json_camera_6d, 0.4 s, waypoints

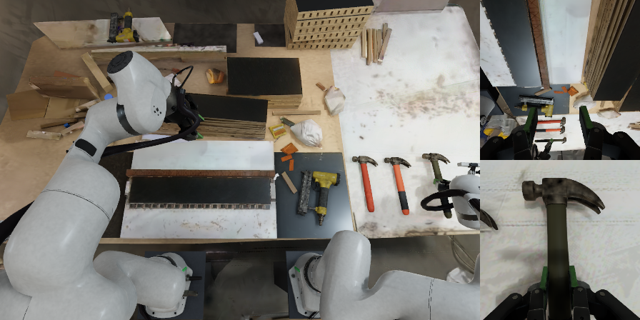R 856 94 1148, -1 -17 98, 100 1 1, 27. L -132 -104 874, 37 32 87, 1 -94 34, 58. Camera 1137, 1 -34 -94
{"right": {"position": [0.856, 0.094, 1.148], "rotation": [0.012, -0.985, -0.174, 1.000, 0.011, 0.007], "gripper": 0.027}, "left": {"position": [-0.132, -0.104, 0.874], "rotation": [-0.929, 0.120, 0.349, 0.006, -0.940, 0.340], "gripper": 0.058}}

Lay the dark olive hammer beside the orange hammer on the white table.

{"right": {"position": [0.851, 0.096, 1.148], "rotation": [0.013, -0.985, -0.170, 1.000, 0.010, 0.015], "gripper": 0.000}, "left": {"position": [-0.132, -0.104, 0.875], "rotation": [-0.929, 0.121, 0.351, 0.006, -0.940, 0.340], "gripper": 0.058}}
